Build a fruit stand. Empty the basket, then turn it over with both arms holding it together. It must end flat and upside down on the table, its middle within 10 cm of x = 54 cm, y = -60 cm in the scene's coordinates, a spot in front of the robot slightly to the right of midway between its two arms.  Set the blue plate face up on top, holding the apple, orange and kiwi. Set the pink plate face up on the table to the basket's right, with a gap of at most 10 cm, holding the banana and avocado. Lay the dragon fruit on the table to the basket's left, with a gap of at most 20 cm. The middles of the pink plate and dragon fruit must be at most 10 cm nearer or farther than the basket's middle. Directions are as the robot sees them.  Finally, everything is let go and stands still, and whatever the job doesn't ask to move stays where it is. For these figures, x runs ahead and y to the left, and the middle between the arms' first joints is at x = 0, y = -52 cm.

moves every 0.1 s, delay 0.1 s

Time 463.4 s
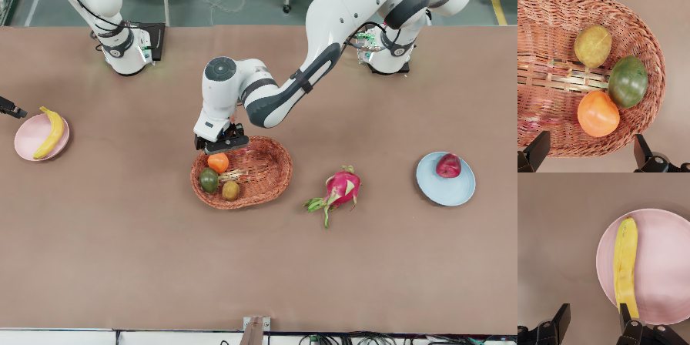C570 R297727387557582491422557527054e339599447 L463730355488599490407485466085e574634417

hold
hold
hold
L499511498
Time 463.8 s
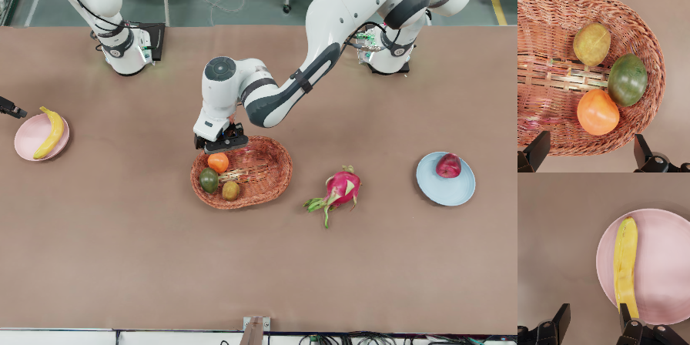C570 R297727387557582491422557527054e339599447 L463730355488599490407485467085e574634417

L497522497
L494542495
L490557492
L488562489
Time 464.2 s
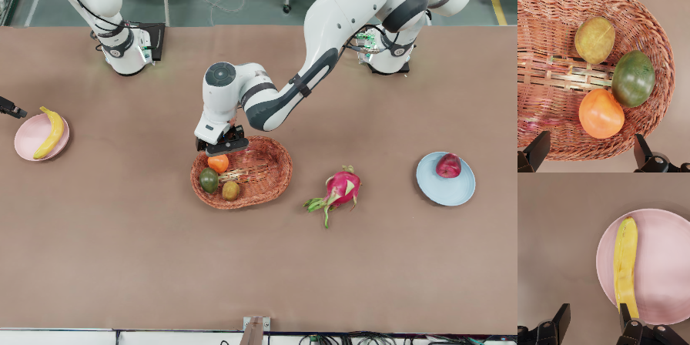C570 R297727387557582491422557527054e339599447 L463736355488599492407487467085e573637416

L487560487
R508500495500499501531 L488539488497501501500
R517500490499498502531 L490519490496501500500
R540501477498496505531 L493503491495501500500
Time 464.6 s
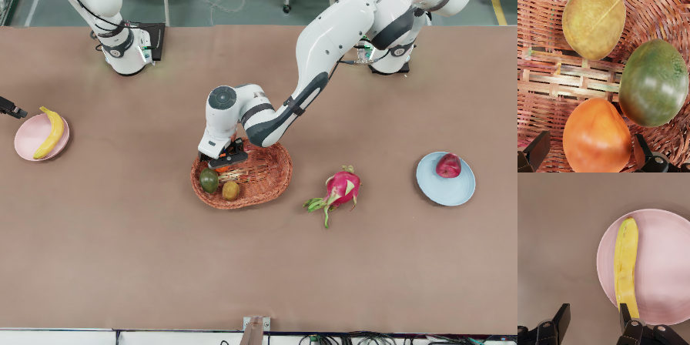C570 R298727386557582492422557526067e340598447 L461755354488599495407487467085e569648413

R560501467497494509519 L495495492495501500500
R579501460497493511505 L498494493495501499500
R591499459497493513500 L499496493495500499500
R595497462497493513500 L501498495496500499500
